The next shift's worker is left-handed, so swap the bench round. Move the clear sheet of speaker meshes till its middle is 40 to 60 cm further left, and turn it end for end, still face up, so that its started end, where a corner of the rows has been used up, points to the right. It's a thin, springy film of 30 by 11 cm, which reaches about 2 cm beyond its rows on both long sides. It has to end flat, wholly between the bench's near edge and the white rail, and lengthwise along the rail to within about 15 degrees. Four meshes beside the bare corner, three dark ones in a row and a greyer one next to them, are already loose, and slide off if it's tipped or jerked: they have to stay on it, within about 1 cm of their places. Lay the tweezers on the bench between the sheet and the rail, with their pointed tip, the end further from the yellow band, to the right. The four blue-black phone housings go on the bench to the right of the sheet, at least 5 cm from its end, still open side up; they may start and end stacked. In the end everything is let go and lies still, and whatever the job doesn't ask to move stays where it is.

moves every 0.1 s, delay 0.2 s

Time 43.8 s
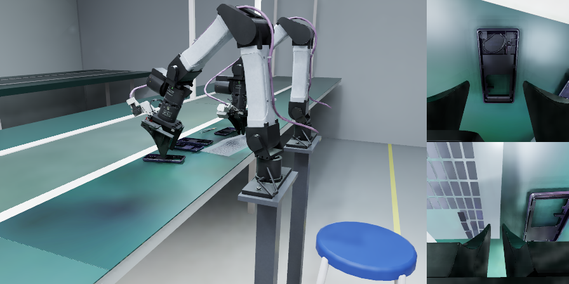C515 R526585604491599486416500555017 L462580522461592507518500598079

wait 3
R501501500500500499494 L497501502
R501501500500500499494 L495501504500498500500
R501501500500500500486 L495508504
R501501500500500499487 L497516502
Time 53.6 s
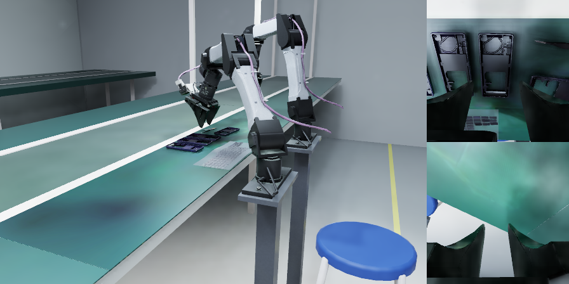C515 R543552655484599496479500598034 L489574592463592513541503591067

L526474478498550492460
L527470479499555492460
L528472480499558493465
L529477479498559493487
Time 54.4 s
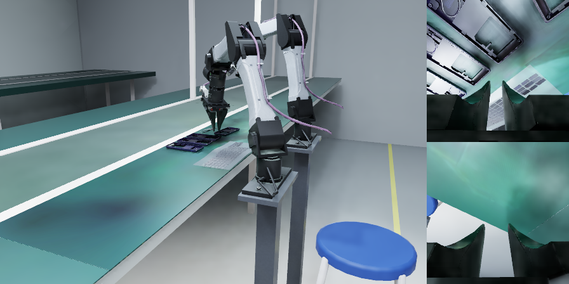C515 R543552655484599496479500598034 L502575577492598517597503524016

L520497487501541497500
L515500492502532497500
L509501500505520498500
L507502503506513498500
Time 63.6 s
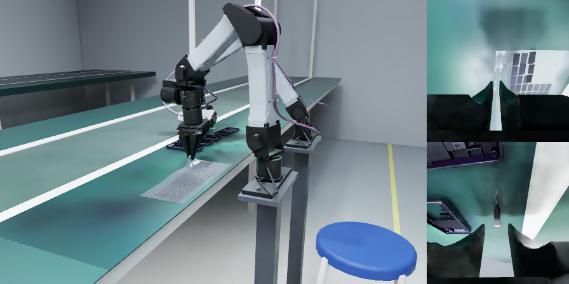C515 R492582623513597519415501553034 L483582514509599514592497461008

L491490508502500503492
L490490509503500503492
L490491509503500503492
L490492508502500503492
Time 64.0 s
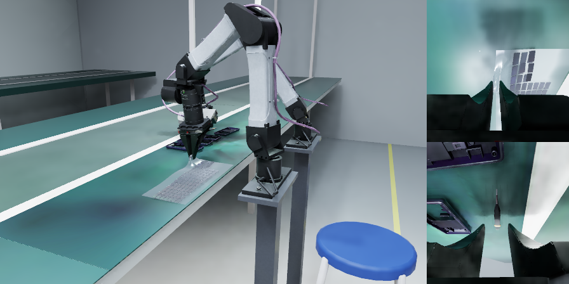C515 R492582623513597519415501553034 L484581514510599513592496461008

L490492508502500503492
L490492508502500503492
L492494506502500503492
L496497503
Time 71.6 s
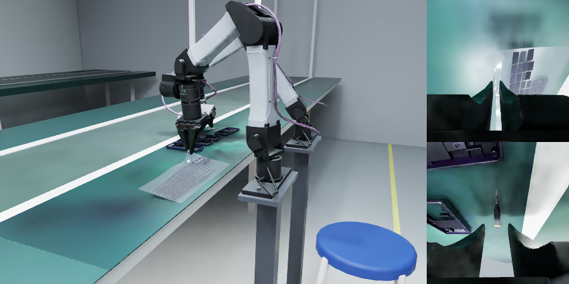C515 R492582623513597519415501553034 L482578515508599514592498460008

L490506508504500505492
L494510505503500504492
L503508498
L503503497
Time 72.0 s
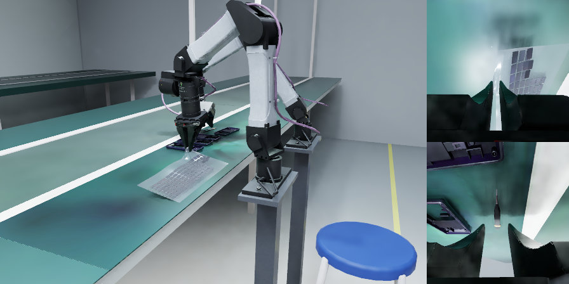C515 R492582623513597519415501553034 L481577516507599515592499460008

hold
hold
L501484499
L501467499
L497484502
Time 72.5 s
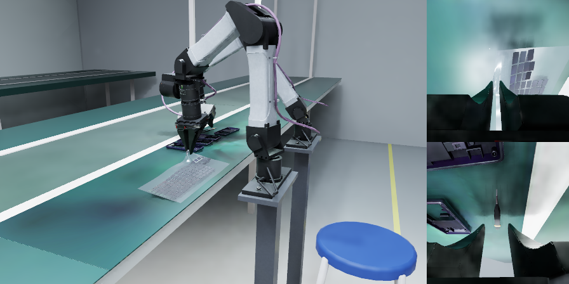C515 R492582623513597519415501553034 L482578516508599515592498460008

L489506509504500506492
L492511506503500504492
L502508498
L502502499
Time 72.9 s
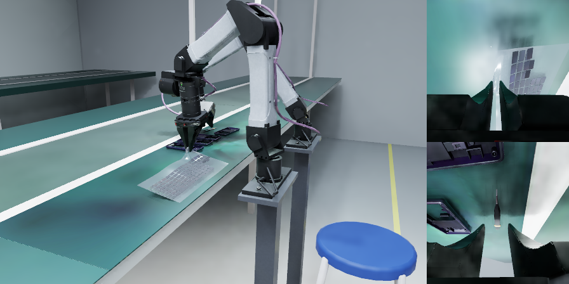C515 R492582623513597519415501553034 L482576516508599515592499460008

hold
hold
L500480500
L500460500
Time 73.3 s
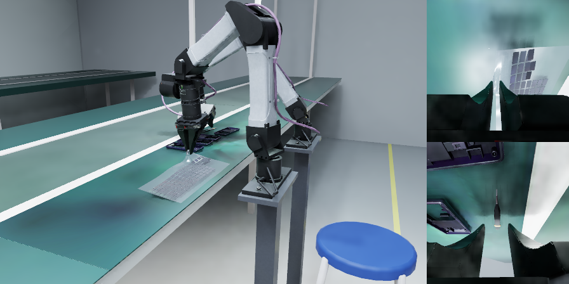C515 R492582623513597519415501553034 L482578516508599515592498460008

L496481504502500503492
L488510510505500507492
L494517505503500504492
L504511497
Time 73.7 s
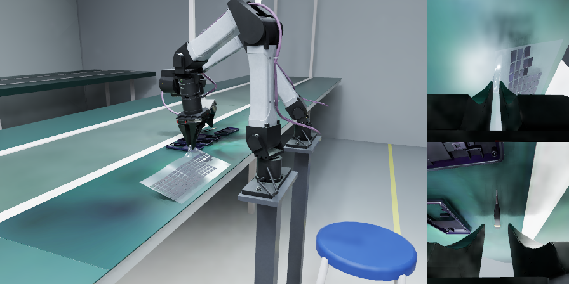C515 R492582623513597519415501553034 L484574514511599512592494460008

L502502499
hold
hold
R499505501500502500500 L500502500
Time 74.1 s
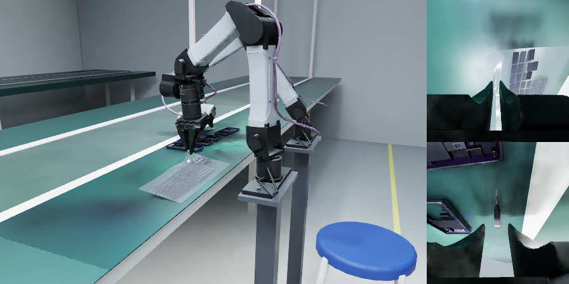C515 R492582623513597519415501553034 L482578516508599515592498460008

R498511502500504500500 L500504500
R499513502500504500500 L500507499
R499512502500504501500 L501509499
R500506502500503501500 L501510499
R502504501 L501510499
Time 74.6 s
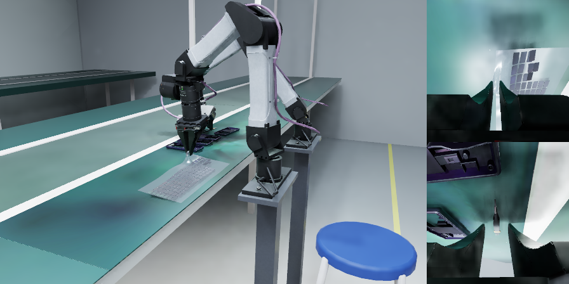C515 R492585623514597519416501554034 L482579516507599515592499460008

R504503501 L501508499
R504503501 L501507499
R503503501 L501505499
R504503501 L501504499
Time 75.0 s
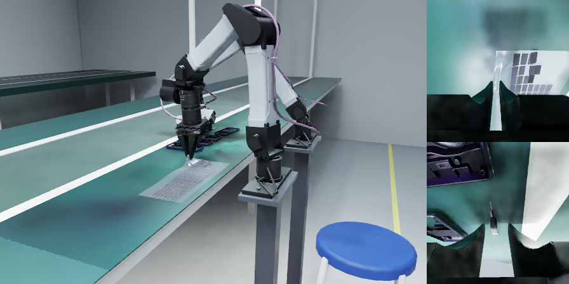C515 R491586623513597519416500554034 L482582516507599515592499460008

R503502501 L501502499
R502501500
L500501499499500500514
L500501500499500500514
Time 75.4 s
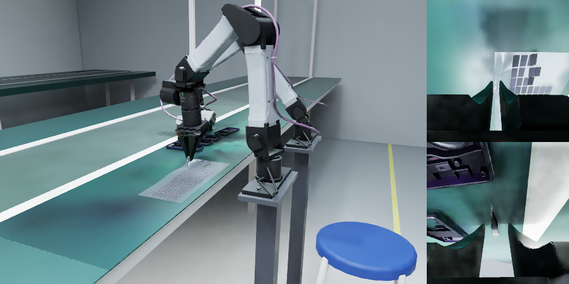C515 R491586623513597519417501555034 L482583516508599515592499460008

L500500499499500500511
L500500499
hold
hold
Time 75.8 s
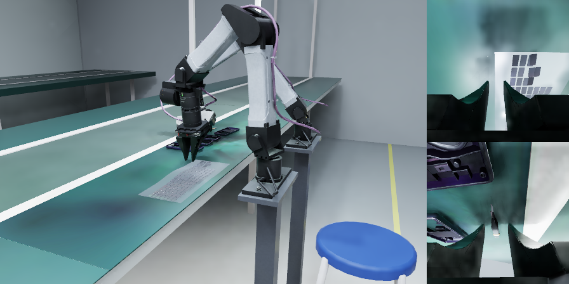C515 R492586623513597519417501555034 L482583516508599515592499460021

hold
hold
hold
hold
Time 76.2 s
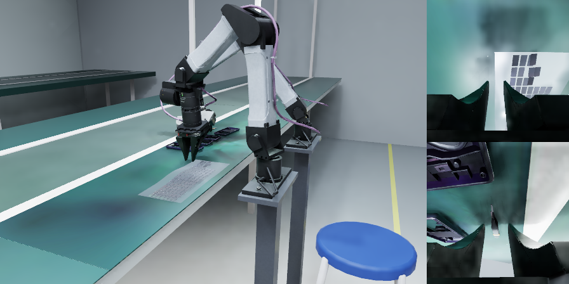C515 R492586623513597519417501555034 L482583516508599515592499460021

hold
hold
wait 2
R500500500500500500475 L500487500
R500500500500500500475 L500474500
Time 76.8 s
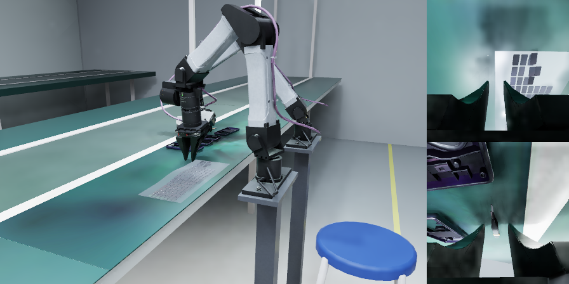C515 R492586623513597519417501555034 L482583515508599514592499460021

R500498500500500500477 L497468502503500501500
R500497500500500500491 L488463508507500505500
R500483500500500500492 L493457496510500504540
R499469500500500500492 L498452483512500502540
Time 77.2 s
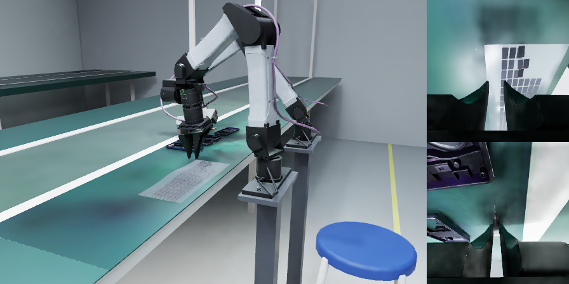C515 R492586623513597519417501556009 L485580513512599511592493461021

R496459493501506502492 L501448473515501501536
R488453487502512507492 L503448470517502502515
R490458469503526507492 L502455474516504502508
R492463451502536507492 L500461480515505503500
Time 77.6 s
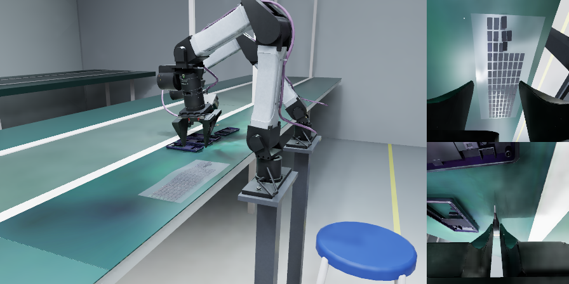C515 R496581621521596516419508558009 L488568502515598516593492464070

R491474438502544508492 L497470490513506504500
R491486433501550507492 L496475495511505505500
R490493431500553505492 L494481501509505506500
R488496429499555504492 L493485505508503506500
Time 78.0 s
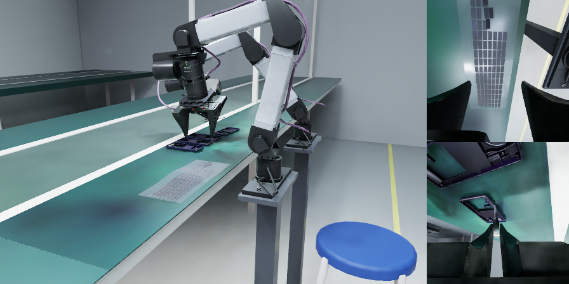C515 R496572607525596512440506580009 L491559492518595525593492464074

R483495428498556504492 L494487507506502505500
R479493428498556504492 L494487507505501504500
R474492428497556504492 L494487506505501504500
R471492429497555503492 L494488506505501504500
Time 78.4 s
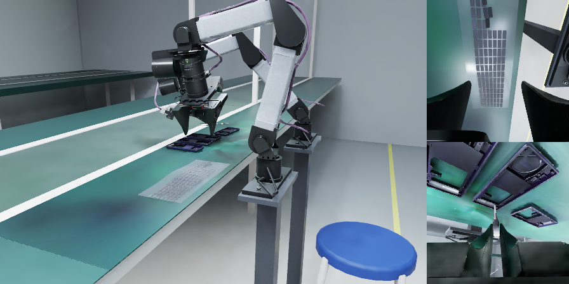C515 R494573586526596499487505599009 L490557492517595527592494461074

R466492430496555504492 L496491505504500503500
R462492431496555504492 L498494503503500502500
R458491434496555504492 L499497501
R456490436496555503492
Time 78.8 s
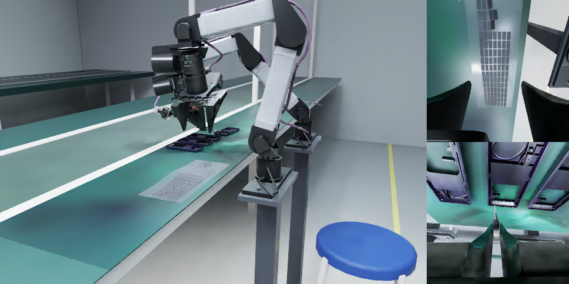C515 R489573568522597487531505595009 L489555493515594530592498460074

R453490439496555503492
R451489441496555502492
R449489444497555502492
R447489446497555503492
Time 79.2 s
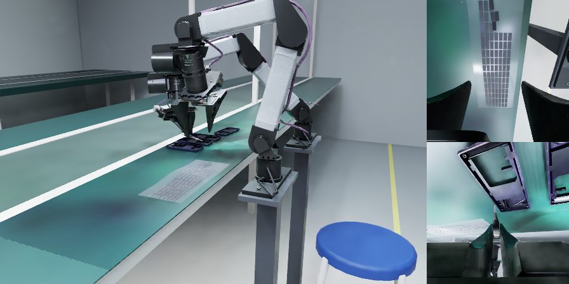C515 R476574547506597477578510562009 L489554493514594531592500460074

R450501452498553503492
R453513459499550503492
R463518472500540501492
R470516482500532501492
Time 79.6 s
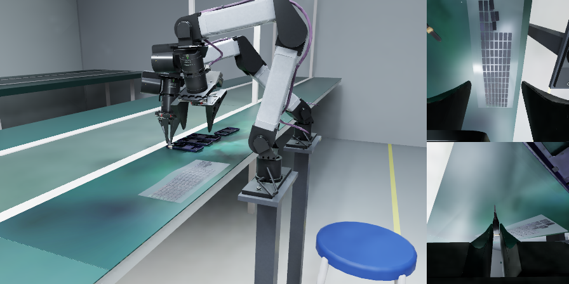C515 R462575528491597475598514517009 L489554493514594531592500460074

R477510492501521503492
R481505497501513505492
R487502499501507504492
R494504499501503502492
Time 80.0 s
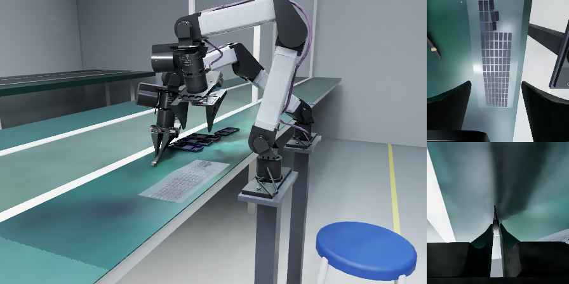C515 R456584522486597479599512488009 L489554493514594531592500460074

R498505499
R498503499
R499502499
hold
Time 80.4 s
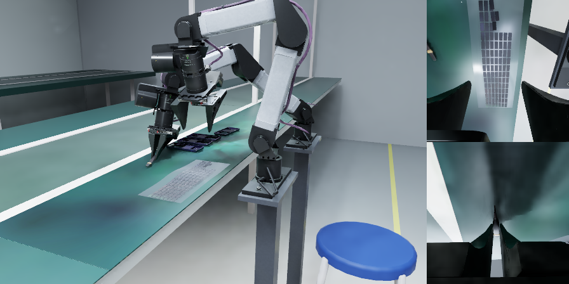C515 R454585522483596480598514484009 L489554493514594531592500460074

hold
hold
hold
hold
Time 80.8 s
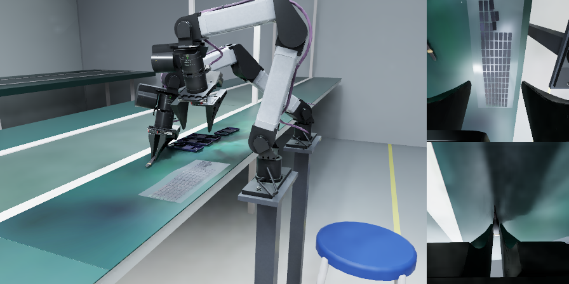C515 R454585522483596480598514484009 L489554493514594531592500460074

hold
hold
hold
hold
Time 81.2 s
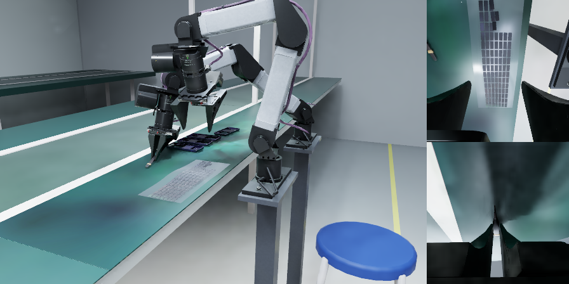C515 R454585522483597481598515484009 L489554493514594531592500460074

R500497500500500501520
R500494500500500501520
R500481500500500500516
R502469501
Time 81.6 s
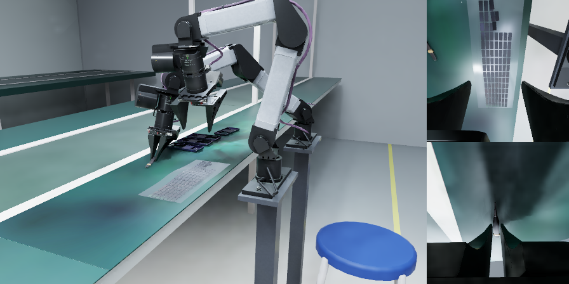C515 R453586522482596481598515484019 L489554493514594531592500460074

R499459502
R494453503498500506500
R508449522499499505540
R520440540499499505540
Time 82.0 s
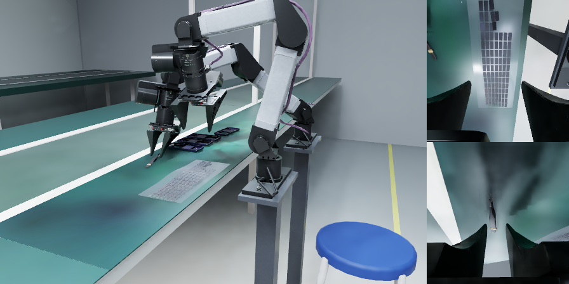C515 R456582523486597482598511484028 L489554493514594531592500460074

R532430555505498500530
R535430566510498495508
R530442560512497494505
R520450551511496497500
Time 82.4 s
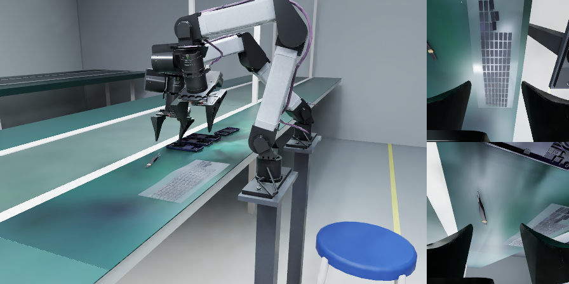C515 R466572534494599487599504484073 L489554493514594531592500460074

R510455538508496502500
R505459530505496505500
R500465520503497507500
R497468513501498508500
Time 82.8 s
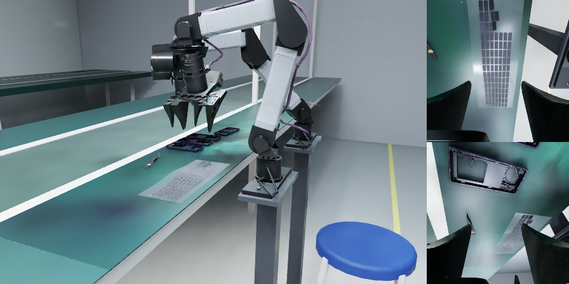C515 R475564549508600499599492486075 L489554493514594531592500460074

R495469508500499508500
R496470507499500508500
R495470506499500508500
R496472506499500508500
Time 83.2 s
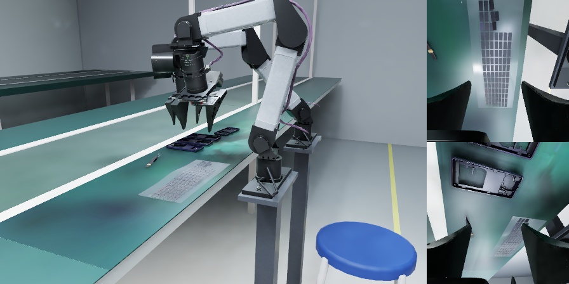C515 R476562551509600501599491488075 L489554493514594531592500460074

R496475505499500507500
R497484504500500504500
R499495502
R500502500
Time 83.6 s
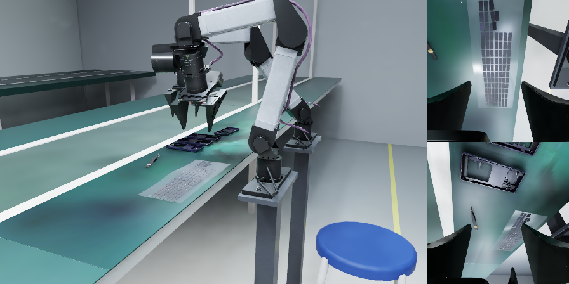C515 R475556552502600500599498488075 L489554493514594531592500460074

R501504500
R501504500
R501504500
R501504500
R501504500
R501504500
R501504500
R501503500
R501503500
R500503500
R500503500
R500503500
R500503500
R500503500
R500503500
R500503500
R500503500
R500503500
R500502500
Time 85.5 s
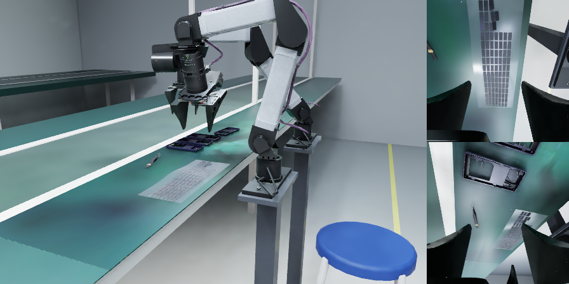C515 R475555553502600500599499488075 L489554493514594531592500460074

done
